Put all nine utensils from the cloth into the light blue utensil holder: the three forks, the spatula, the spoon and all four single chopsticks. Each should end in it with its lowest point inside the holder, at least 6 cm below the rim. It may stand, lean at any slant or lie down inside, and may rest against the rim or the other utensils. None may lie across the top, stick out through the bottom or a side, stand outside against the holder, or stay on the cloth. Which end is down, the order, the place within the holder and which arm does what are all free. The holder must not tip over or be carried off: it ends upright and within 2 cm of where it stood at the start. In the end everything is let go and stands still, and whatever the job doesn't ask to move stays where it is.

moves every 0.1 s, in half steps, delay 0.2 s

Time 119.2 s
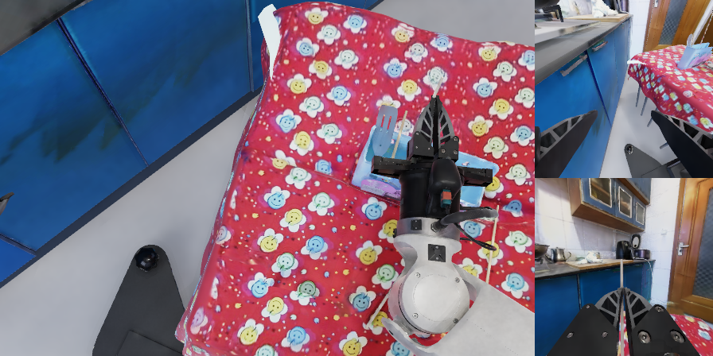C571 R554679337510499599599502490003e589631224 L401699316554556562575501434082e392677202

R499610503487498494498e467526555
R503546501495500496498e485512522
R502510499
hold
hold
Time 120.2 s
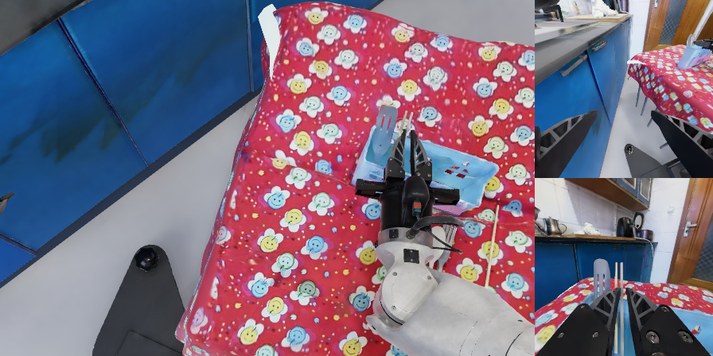C571 R553707338510511599599498490019e582637239 L401699316554556562575501434082e392677202

R494468451482500502500e537466435
R491458434470500505500
R487442429468500506500
R485442426468500506500
R486448438468498506500
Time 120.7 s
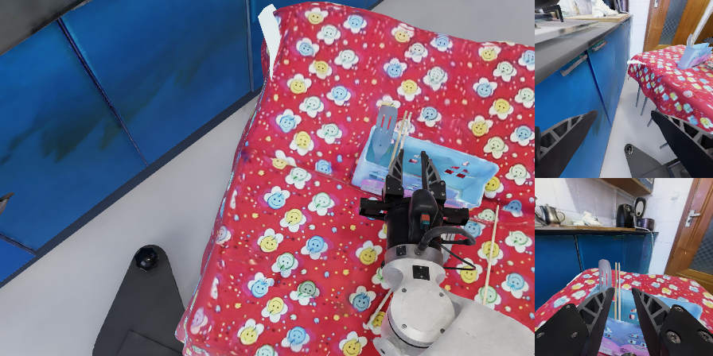C571 R553702326510528595599497490029e588629226 L401699316554556562575501434082e392677202

R488452448467498505500
R492466474483498504500
R493478497
R498496501
hold
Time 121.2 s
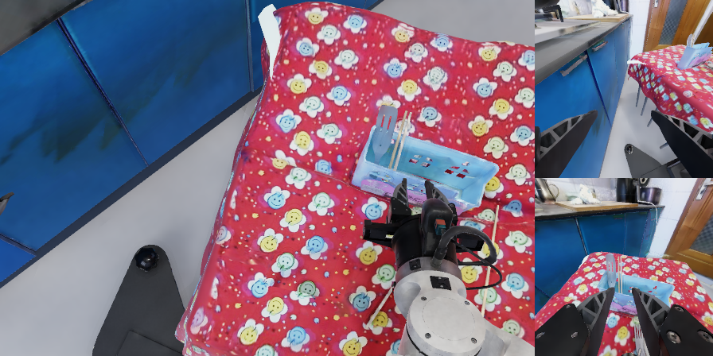C571 R551693313508551586600499491029e592620208 L401699316554556562575501434082e392677202

hold
R502504499497502499500e501502504
R515522497489510502500e499508510
R529546493480520506500e499516517
R541564485473528506500e498526523
R538578475465532509500e498534525
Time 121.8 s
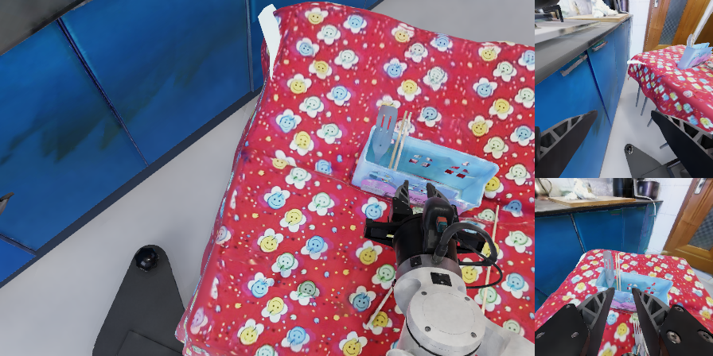C571 R553696312512556582599500486029e592622209 L401699316554556562575501434082e392677202

R531588463459534515500e496542524
R519590452456534517500e494548520
R503586443454532521500e493552519
R488578438455530522500e492554513
R481564438459526522500e491552508
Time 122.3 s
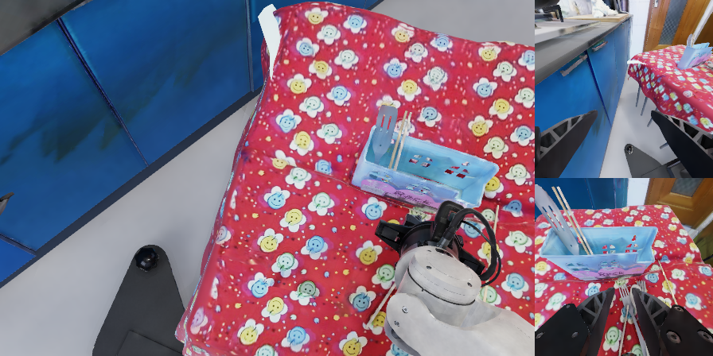C571 R560717302523583551591500458029e591631215 L401699316554556562575501434082e392677202

R474552443465520523500e491544504
R478538455473514518500e493534500
R487522473483510511500e496522501
R493510490493504504500e497510499
hold
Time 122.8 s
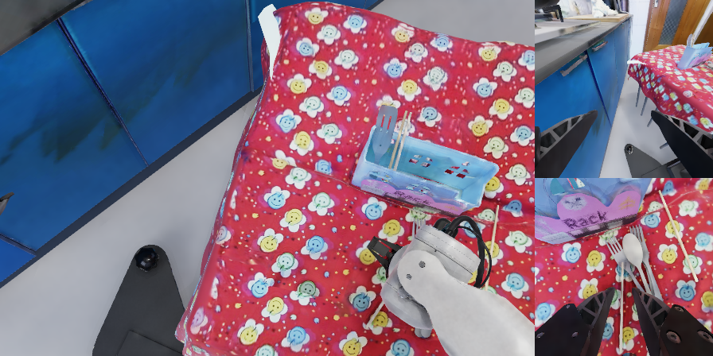C571 R554730288513597519582500442029e589641216 L401699316554556562575501434082e392677202

hold
R504502499
R504502499
hold
hold
hold
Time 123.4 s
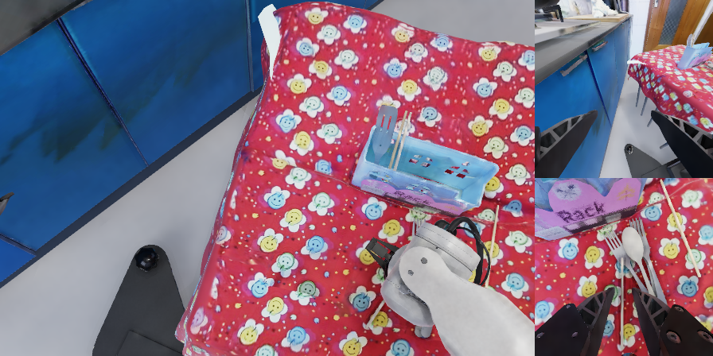C571 R554731288512598517581500441029e589642217 L401699316554556562575501434082e392677202

R499504498500500500493
R499508498500500500493
R498510497500500500495
R497510495
R495510496
R496510498
R497512499
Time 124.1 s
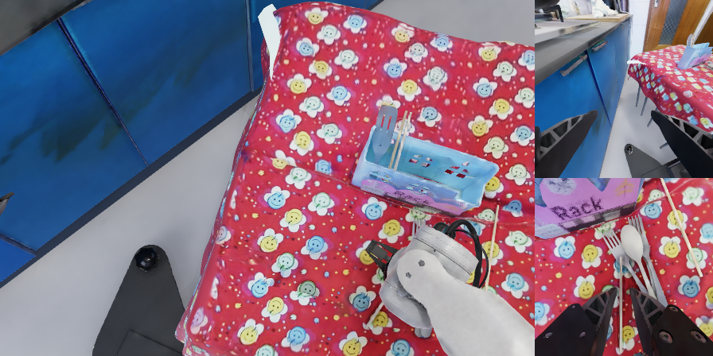C571 R554732287513598517581500441022e589643216 L401699316554556562575501434082e392677202

R499510498
R497510499
R497510499
R499512498
R499510498
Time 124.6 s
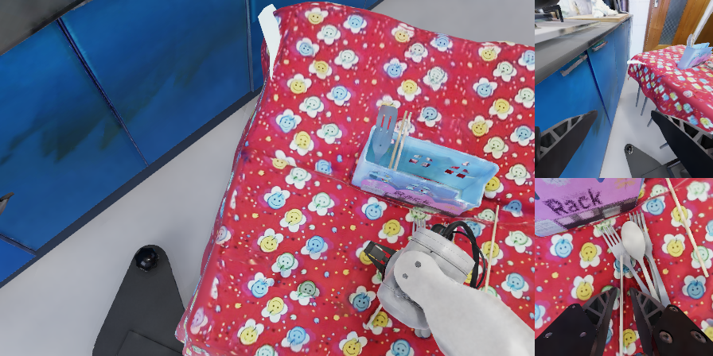C571 R554734287513598517581500441022e588644217 L401699316554556562575501434082e392677202

R499508498
R497508499
R497508499
R497508499
R499508498
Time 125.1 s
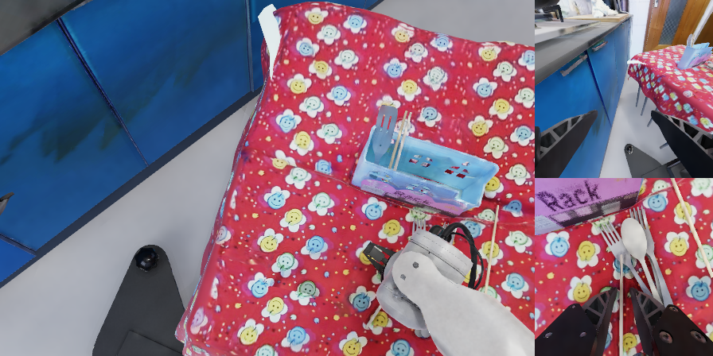C571 R554736287513598517581500441022e588644217 L401699316554556562575501434082e392677202

R499506498
R500500500
hold
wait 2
R500500500500500500478
R500500500500500500478
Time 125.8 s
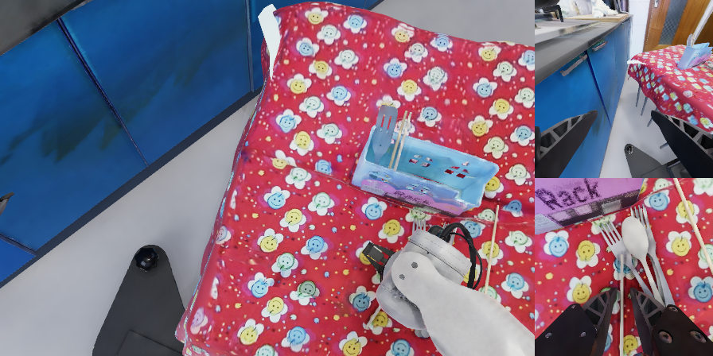C571 R554737287513598517581500442022e588645217 L401699316554556562575501434082e392677202

R500500500500500500491
hold
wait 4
R500486500
R500474500
R499454506507496496498
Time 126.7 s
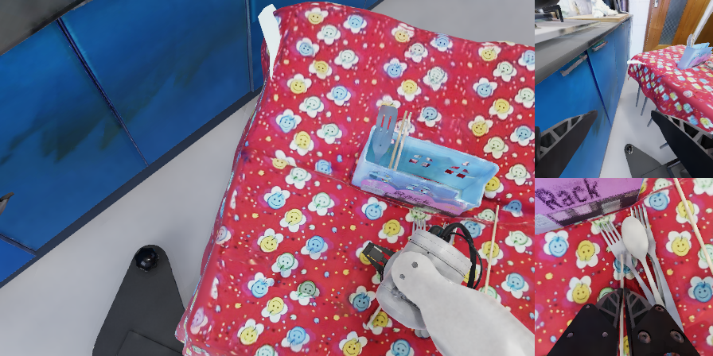C571 R554737287513598517581500441003e588644217 L401699316554556562575501434082e392677202

R498442511512494492498
R499438520521490489498
R500440529530486483498
R499444534531486482498
R496448538530486483498
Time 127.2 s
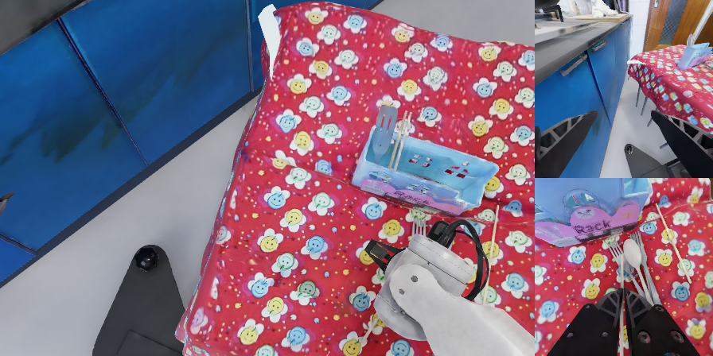C571 R555725290519594528584499445003e589641214 L401699316554556562575501434082e392677202

R497446540531486485498
R497446540531486485498
R497446540531488485498
R497446540530488488498
R497448540531486489498
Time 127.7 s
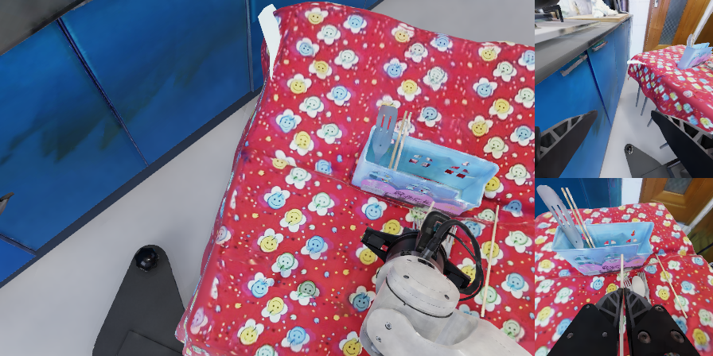C571 R556711300528578556590499456003e590639211 L401699316554556562575501434082e392677202

R499446542533486488498
R499448539533486488498
R498450537531486489498
R500452536531488489498
R499452539532488491498
